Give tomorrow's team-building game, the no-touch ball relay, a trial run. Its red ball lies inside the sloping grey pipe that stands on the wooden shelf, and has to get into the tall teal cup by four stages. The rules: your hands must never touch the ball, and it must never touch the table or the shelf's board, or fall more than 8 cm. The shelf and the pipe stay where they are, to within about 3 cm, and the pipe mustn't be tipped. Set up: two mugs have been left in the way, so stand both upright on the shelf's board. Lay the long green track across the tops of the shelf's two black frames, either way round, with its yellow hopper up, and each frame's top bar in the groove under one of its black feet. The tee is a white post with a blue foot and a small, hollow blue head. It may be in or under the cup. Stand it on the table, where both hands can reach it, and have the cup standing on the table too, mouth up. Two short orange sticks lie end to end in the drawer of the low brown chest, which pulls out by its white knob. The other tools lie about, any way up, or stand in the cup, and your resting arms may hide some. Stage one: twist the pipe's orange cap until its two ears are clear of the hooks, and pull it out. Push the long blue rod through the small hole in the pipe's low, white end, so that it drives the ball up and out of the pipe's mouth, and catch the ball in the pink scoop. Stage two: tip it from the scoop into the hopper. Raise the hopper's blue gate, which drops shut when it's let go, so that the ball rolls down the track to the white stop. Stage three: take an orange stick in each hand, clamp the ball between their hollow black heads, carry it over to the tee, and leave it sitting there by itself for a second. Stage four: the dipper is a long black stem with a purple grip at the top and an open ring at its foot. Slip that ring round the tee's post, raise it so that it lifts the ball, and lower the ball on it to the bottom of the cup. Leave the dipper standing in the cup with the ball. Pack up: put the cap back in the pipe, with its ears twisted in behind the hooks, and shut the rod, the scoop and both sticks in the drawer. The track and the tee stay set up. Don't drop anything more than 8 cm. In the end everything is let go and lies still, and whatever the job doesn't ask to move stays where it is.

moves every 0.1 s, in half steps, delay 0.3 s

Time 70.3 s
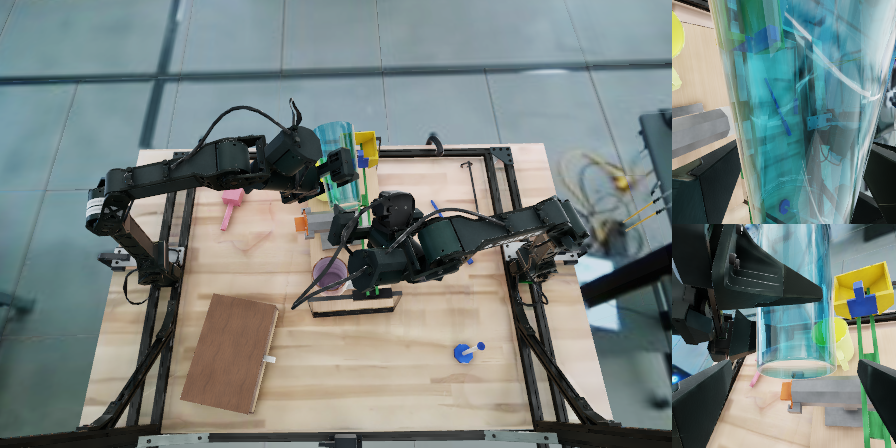C566 R504672334453539579584546528080 L500677353570566527569428493072

R567428448502486520500
R573430454499486519500
R576430459499486522500
R575436466498484520500
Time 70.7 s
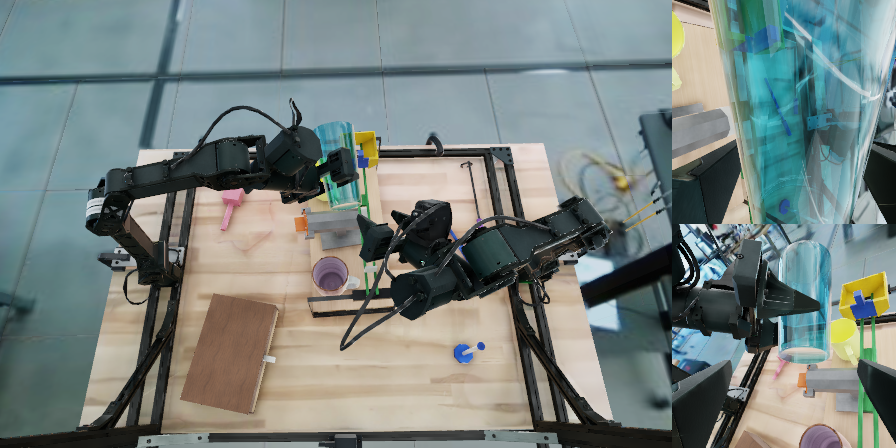C566 R515660323443532575576554535080 L500677353570566527569428493072

R571442475497486518500
R557454486497488515500
R546464492496490514500
R524482498499496505500
